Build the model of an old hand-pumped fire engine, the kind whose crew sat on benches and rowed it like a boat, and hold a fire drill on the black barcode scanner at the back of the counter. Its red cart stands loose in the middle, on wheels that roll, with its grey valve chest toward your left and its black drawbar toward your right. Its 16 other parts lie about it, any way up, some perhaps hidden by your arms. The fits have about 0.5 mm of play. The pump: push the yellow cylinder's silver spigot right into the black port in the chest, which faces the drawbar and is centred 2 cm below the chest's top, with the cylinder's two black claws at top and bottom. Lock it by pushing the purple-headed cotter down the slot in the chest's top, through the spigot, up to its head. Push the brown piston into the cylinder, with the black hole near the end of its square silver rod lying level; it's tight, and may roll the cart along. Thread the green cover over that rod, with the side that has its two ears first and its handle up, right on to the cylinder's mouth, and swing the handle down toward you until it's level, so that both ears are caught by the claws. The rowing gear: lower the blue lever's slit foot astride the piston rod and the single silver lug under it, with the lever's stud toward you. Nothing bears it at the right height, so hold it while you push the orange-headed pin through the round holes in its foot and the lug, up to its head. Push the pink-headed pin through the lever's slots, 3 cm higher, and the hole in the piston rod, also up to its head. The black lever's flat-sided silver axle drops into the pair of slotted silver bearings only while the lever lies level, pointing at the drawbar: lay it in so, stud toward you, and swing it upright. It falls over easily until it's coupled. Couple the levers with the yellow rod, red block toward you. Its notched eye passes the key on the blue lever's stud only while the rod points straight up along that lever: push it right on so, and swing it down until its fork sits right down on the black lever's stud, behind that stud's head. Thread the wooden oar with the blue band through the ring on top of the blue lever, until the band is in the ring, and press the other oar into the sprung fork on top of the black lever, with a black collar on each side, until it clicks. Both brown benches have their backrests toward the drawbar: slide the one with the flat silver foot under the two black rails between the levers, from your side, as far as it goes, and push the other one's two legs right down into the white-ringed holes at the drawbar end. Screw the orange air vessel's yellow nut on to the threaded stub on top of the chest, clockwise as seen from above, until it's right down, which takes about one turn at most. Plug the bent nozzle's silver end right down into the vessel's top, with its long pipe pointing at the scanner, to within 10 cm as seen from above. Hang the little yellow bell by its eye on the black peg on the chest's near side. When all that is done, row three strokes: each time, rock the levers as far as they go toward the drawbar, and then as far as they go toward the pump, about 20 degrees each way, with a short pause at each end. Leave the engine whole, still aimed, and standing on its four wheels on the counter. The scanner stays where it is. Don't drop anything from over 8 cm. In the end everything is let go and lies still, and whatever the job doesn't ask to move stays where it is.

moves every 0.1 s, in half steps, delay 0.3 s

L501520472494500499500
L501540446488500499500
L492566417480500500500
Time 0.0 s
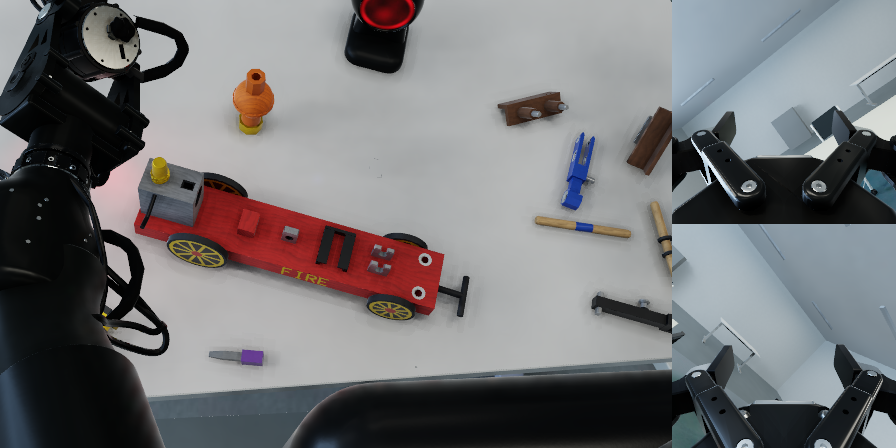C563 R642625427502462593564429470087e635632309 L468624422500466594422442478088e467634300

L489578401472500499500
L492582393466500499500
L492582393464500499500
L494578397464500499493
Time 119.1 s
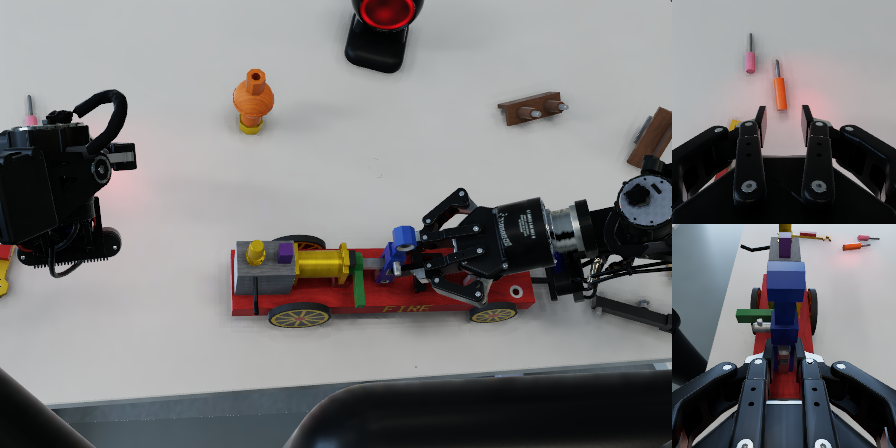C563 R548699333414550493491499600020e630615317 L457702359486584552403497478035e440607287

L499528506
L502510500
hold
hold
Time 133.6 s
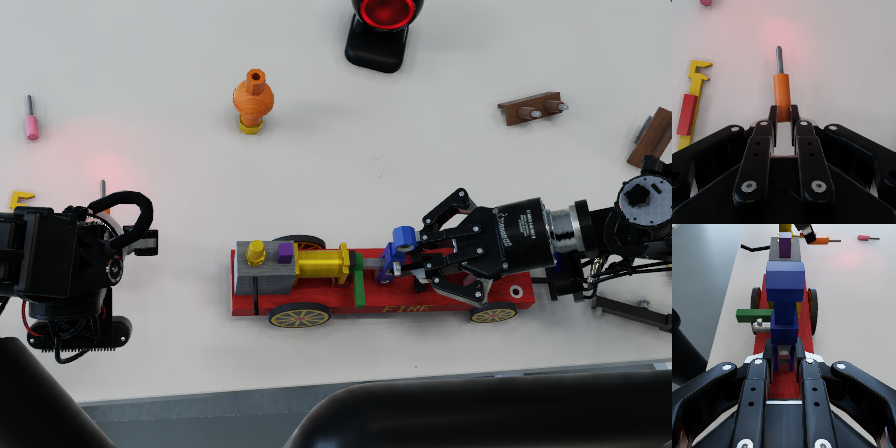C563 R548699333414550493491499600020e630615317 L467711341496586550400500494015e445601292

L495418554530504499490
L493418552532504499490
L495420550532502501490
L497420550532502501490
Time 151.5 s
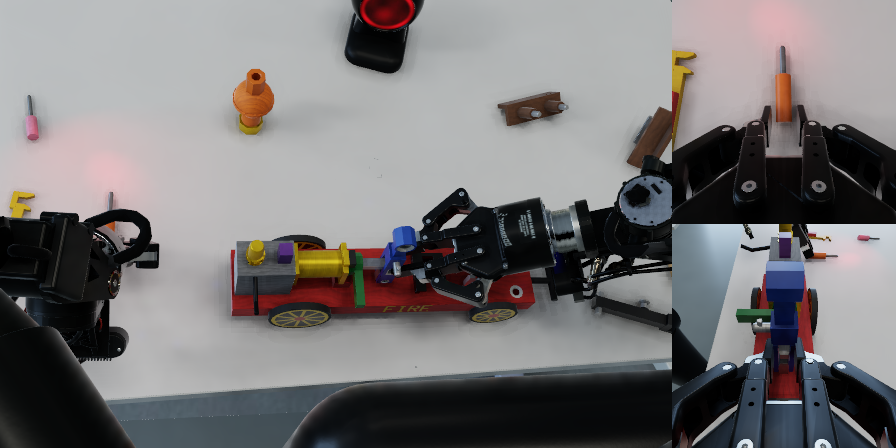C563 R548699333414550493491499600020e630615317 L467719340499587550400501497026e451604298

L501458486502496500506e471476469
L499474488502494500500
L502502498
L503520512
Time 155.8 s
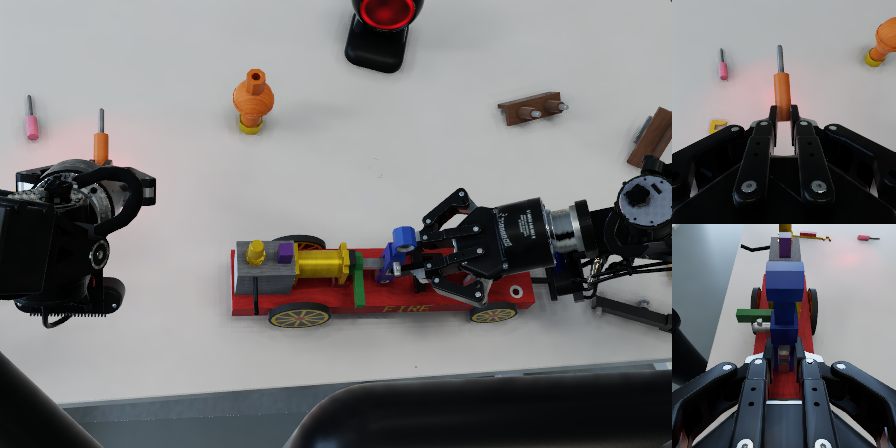C563 R548699333414550493491499600020e630615317 L467691353498573568400500497015e442592287

L493424548528502499490e505476494
L494430544524500500490e508476499
L500436540518502502490
L501444536514502499490
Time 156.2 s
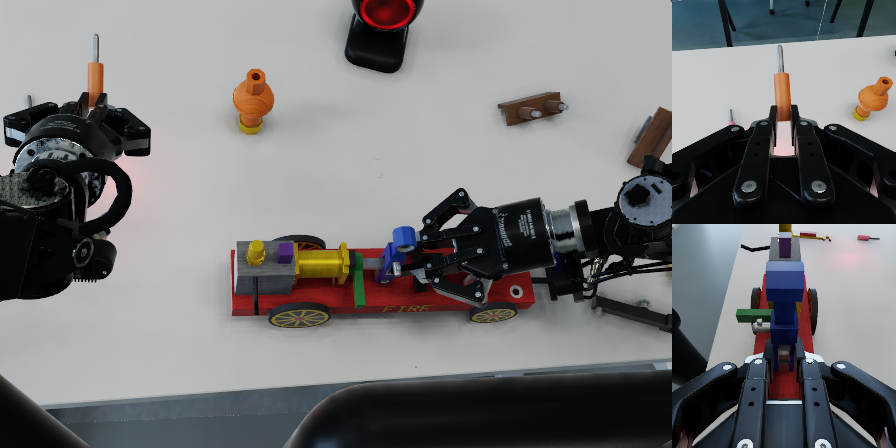C563 R548699333414550493491499600020e630615317 L466675363500557582400500499015e440588283

L498468520508502499490
L497488508
hold
hold
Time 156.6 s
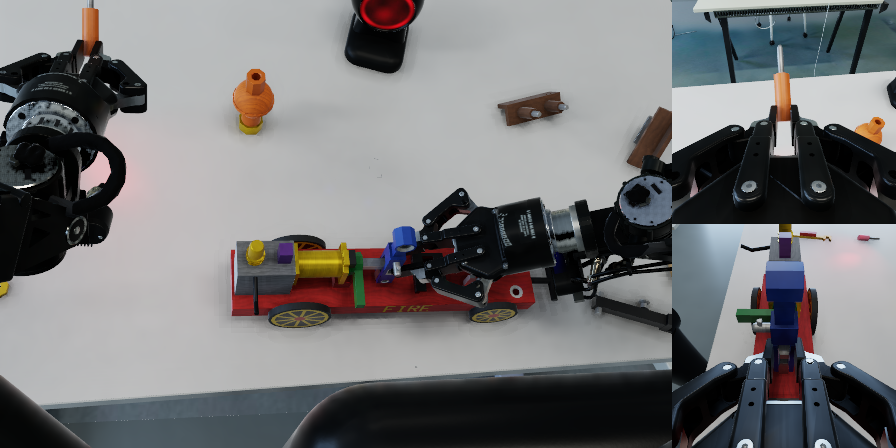C563 R548699333414550493491499600020e630615317 L465664370500547588400500500015e441585282

hold
Le521482516
Le539466532
L508492505e553460537
L506492505e558462540
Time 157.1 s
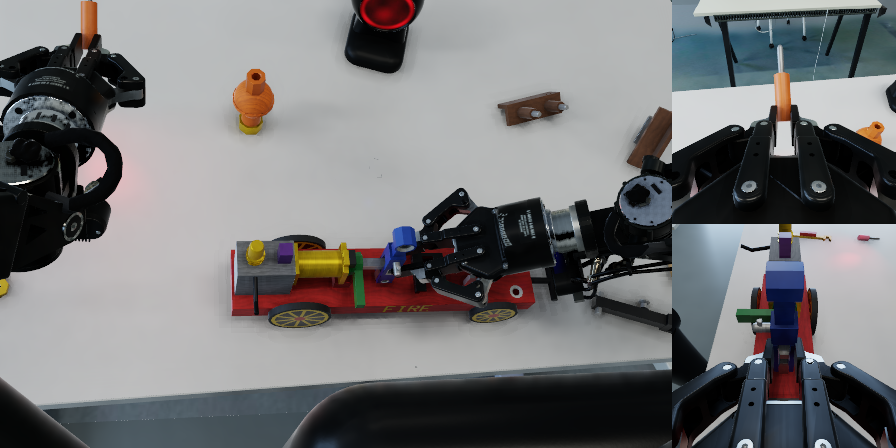C563 R548699333414550493491499600020e630615317 L464664370500547588400501500015e442584283

L502492504e566464540
L497488506e576464543
L491486505e573468537
L489484507503498506490
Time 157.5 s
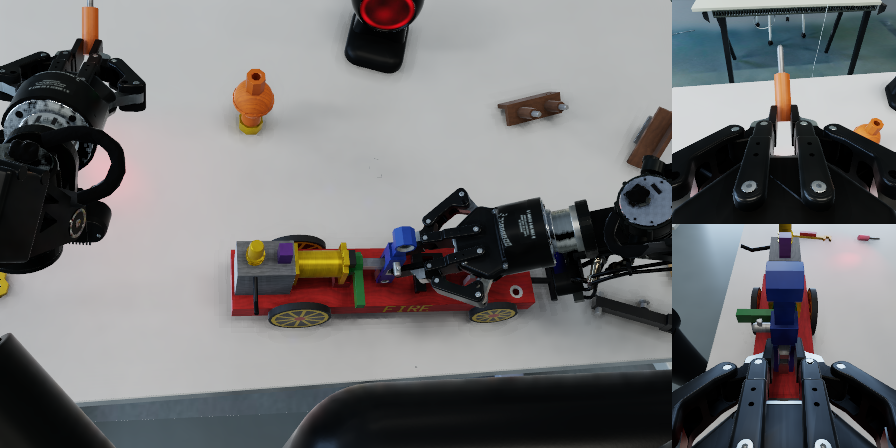C563 R548699333414550493491499600020e630615317 L466665370501548588400502501015e449579288

L487484507504498504490
L488488503
L490494501
L494496501
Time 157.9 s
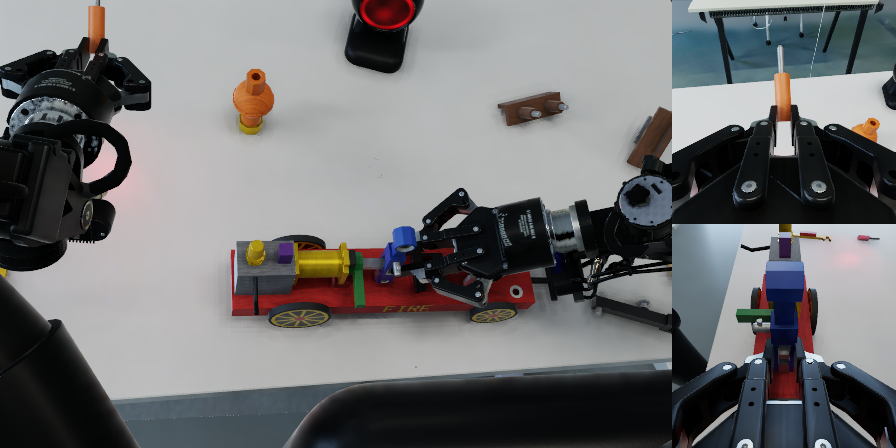C563 R548699333414550493491499600020e630615317 L466664370502548588400501501015e457575293

L496498502
L498498502
hold
hold
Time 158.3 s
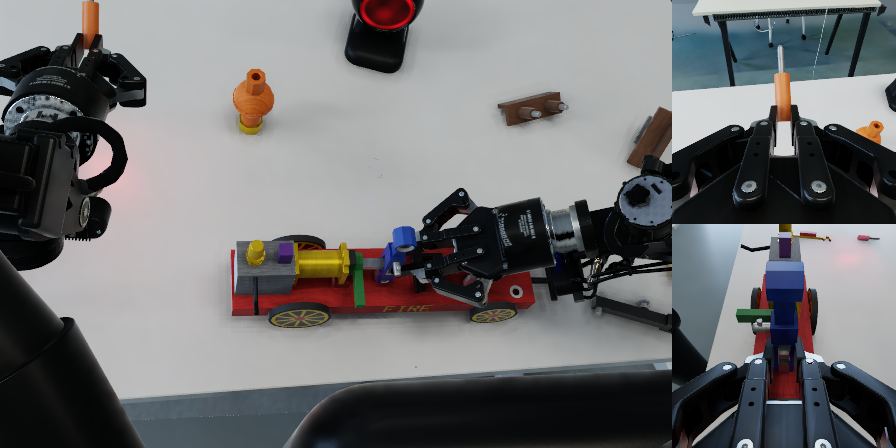C563 R548699333414550493491499600020e630615317 L465663370501547588400500501014e459574294

hold
hold
L500528482494500499490
L501556466488498501490
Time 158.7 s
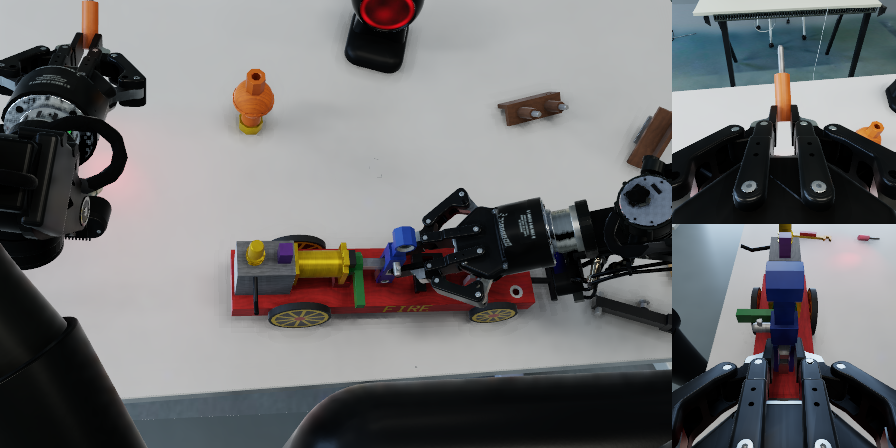C563 R548699333414550493491499600020e630615317 L465663370501547588400500501014e460574294

L503588446476498500490
L504600440468498499490e476536504
L504600438464498499490e468536499
L496594439464496499490
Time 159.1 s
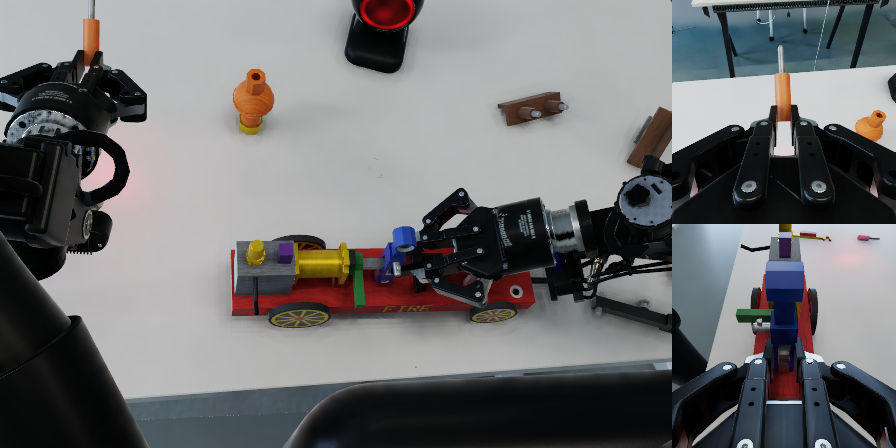C563 R548699333414550493491499600020e630615317 L465669367500551586400500500014e460576296

L498592442466496501490
L504594442466498499490
L506596440466500499490e479550506
L504596440468498499490e474558502
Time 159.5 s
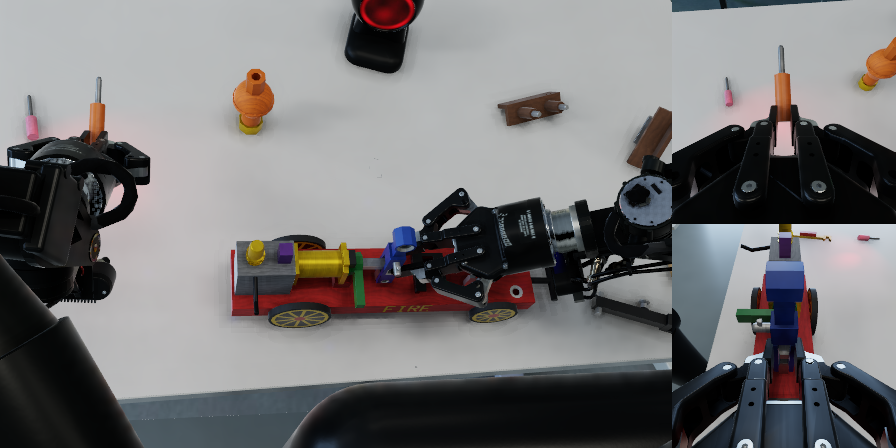C563 R548699333414550493491499600020e630615317 L466688355499570571400500499014e456583297

L495592449478496500490
L496588459484498500490
L502574474490500501490
L504562484e482562494
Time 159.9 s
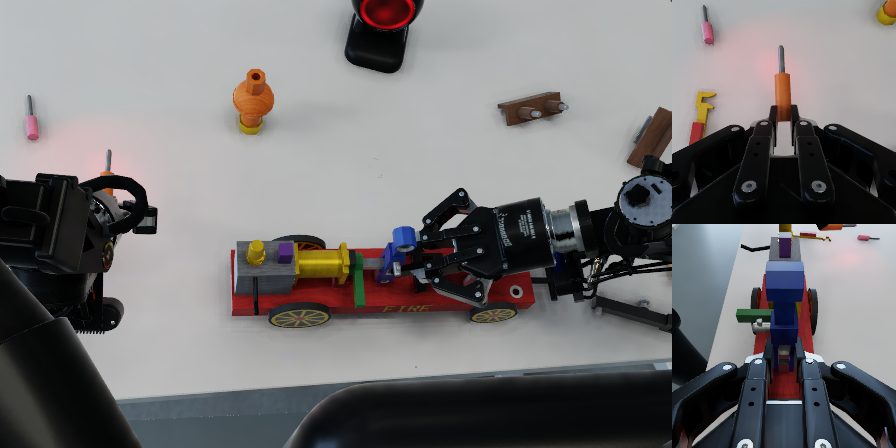C563 R548699333414550493491499600020e630615317 L467706345500584555400501498014e455592299

L503536490e477540488
L489518487496494500490
L493506491
L496504496
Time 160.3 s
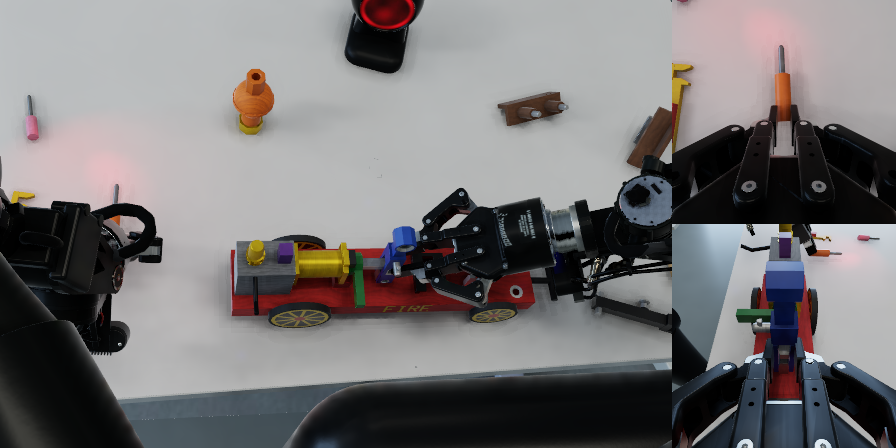C563 R548699333414550493491499600020e630615317 L468718342500586551400500500014e454602300

L496504496
L498504496
L498502496
hold
hold
